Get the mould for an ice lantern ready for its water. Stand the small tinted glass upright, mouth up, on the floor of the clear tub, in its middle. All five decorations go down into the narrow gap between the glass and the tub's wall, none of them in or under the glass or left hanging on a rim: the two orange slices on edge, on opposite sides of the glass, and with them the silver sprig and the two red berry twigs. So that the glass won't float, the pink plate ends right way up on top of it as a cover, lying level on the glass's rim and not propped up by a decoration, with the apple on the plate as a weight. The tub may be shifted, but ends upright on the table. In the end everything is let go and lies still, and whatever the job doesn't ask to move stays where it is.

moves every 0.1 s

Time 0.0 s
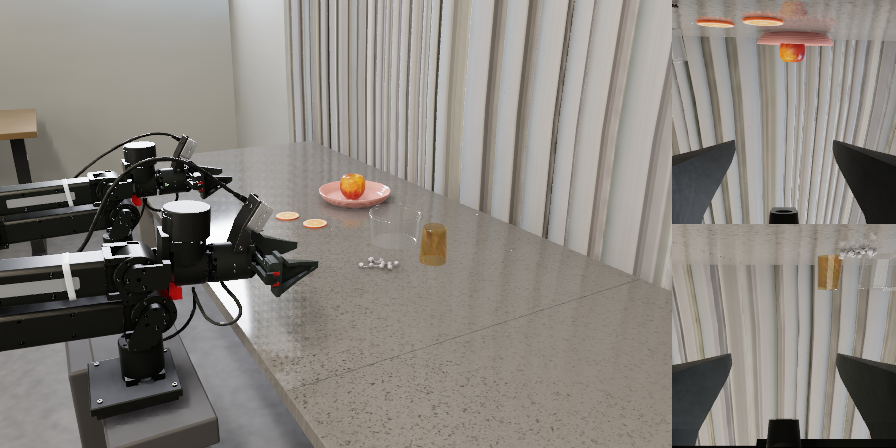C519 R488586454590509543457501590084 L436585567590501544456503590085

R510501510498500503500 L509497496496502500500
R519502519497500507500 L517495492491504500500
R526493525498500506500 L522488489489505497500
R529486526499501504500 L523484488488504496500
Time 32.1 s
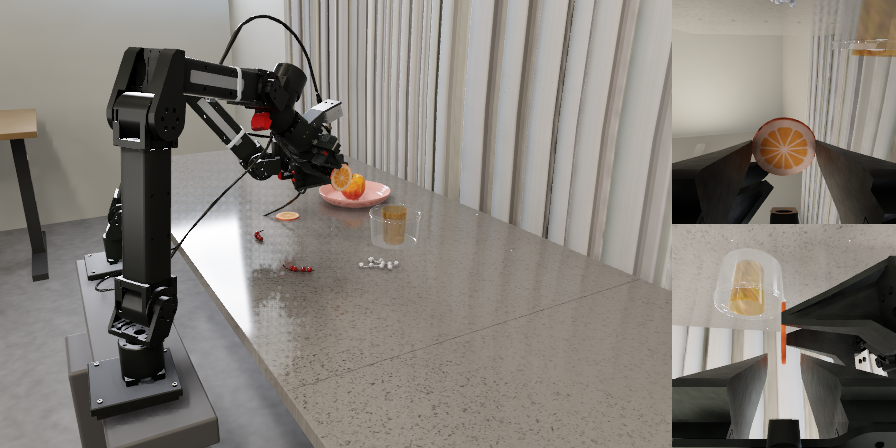C519 R500569528560565547438500578026 L501577529563500422578501563054

R505500505 L500497499
R504500505 L500498500
R505501506 L500498500
R505502506
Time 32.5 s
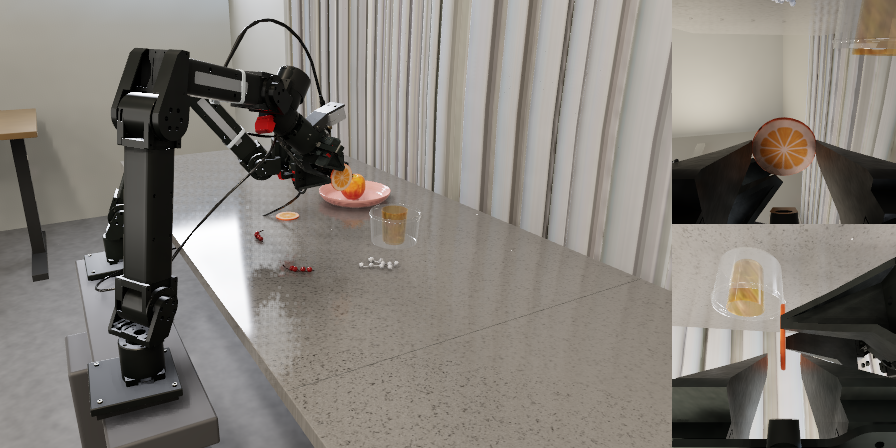C519 R501571529560565547438500578026 L501577529563500422578501563054

R503500504
R501498503
R501497502501499500474
R501497502501499500474
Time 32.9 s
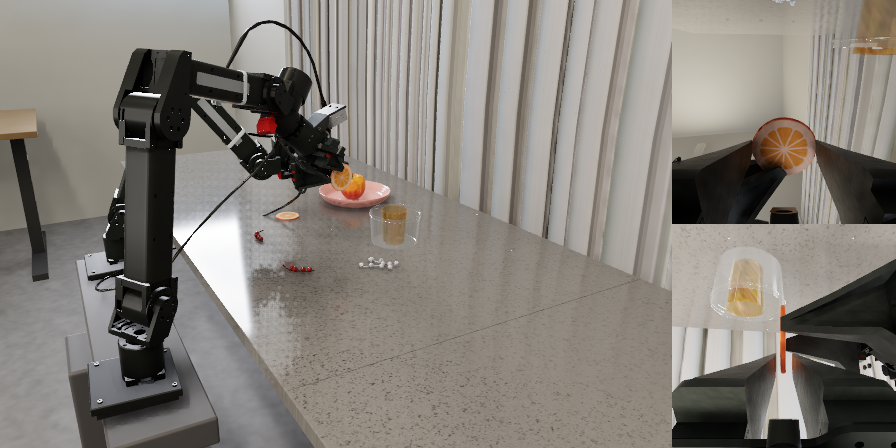C519 R502571529560565547438500578008 L501577529563500422578501563054

R500497502501499500487
R500498502
R500498502
R500498502
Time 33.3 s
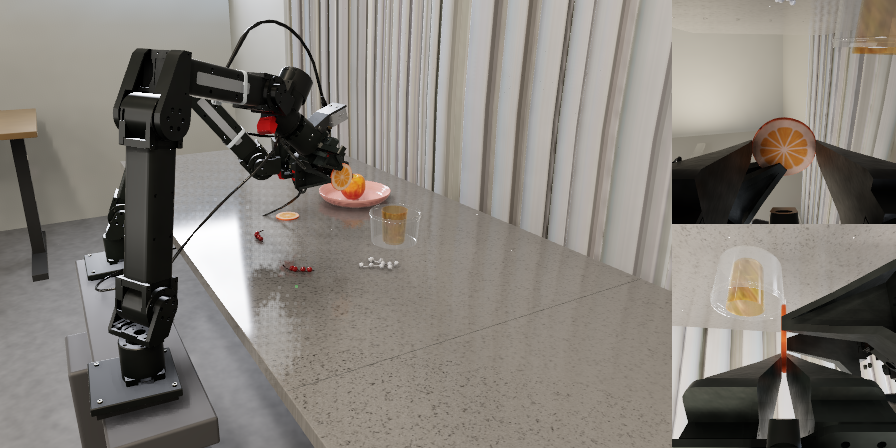C519 R502571529560565548438500578003 L502576529563500422578501563054

R500498502
hold
hold
hold
L499500499500501501521
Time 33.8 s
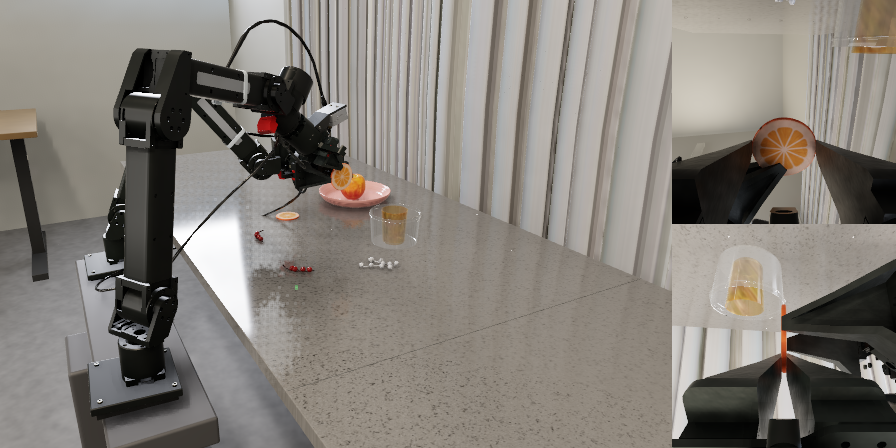C519 R502571529559565548437500578003 L502576529563500422578501563055

L500500499500500501521
L500501499500500501517
R500503497 L501500501
R500503497
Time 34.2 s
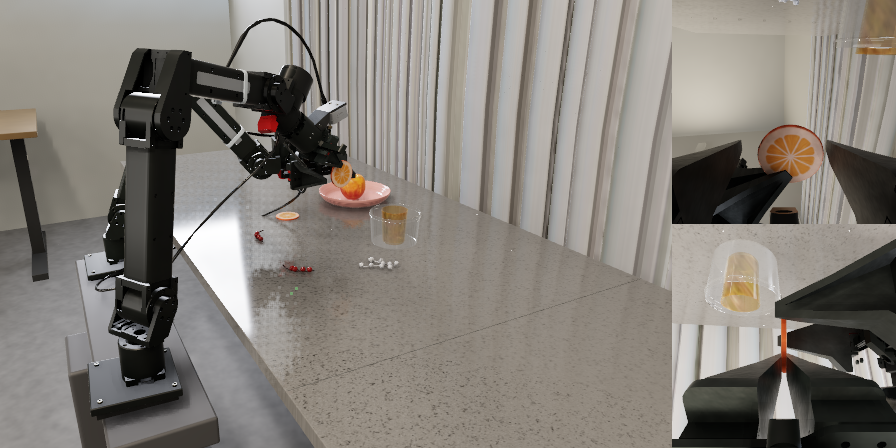C519 R502570530559564549437498578003 L501576528562500422578502562073

R500503497
R500502498
R500502498 L500500502
L499500503
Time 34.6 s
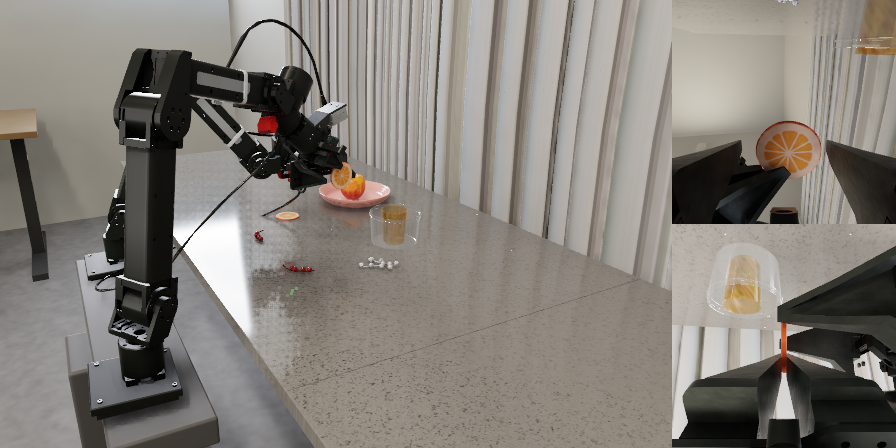C519 R502571530559564549437499578003 L501576529563500422578501563073

L490500513
L482501522
L484503521501498503500
L490505512501496507500
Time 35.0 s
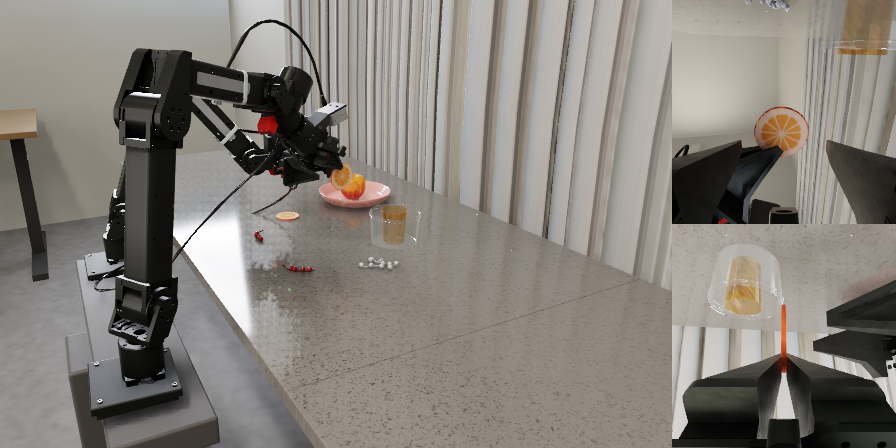C519 R502571530559564548437499578003 L497576536565502424576503565073

L492509508501492513500
L492513513501489517500
L492514516502487519500
L491516515502488519500
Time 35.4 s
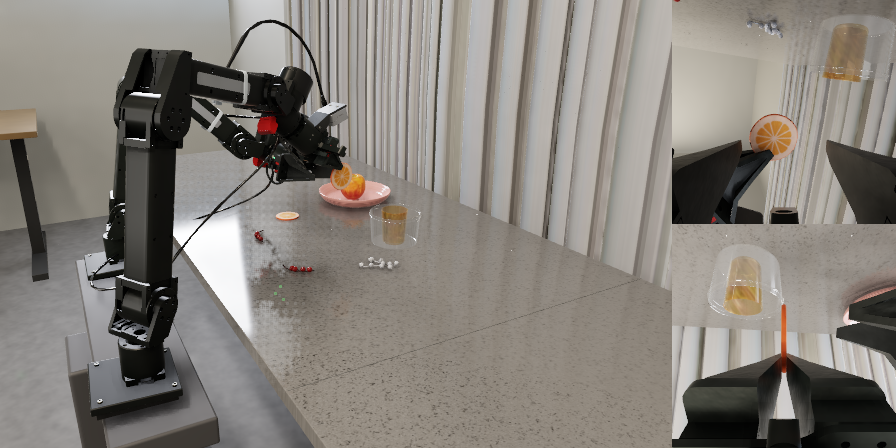C519 R502571530559564548437499578003 L493579540573517434564516575073

L491515514502488519500
L491514515502488519500
L491512515503487518500
L490512515503487518500
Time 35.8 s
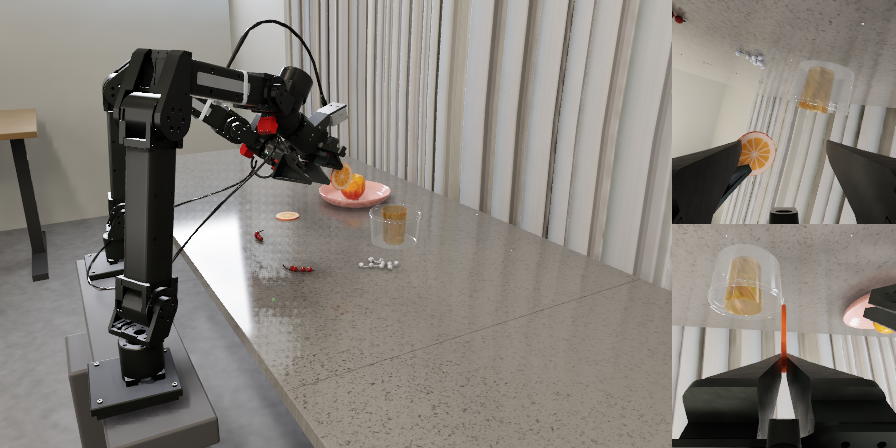C519 R502571530559564548437499578003 L490584546576537447547526584073

L491512515502487518500
L490512516502488518500
L490512515501487518500
L490512515501487519500
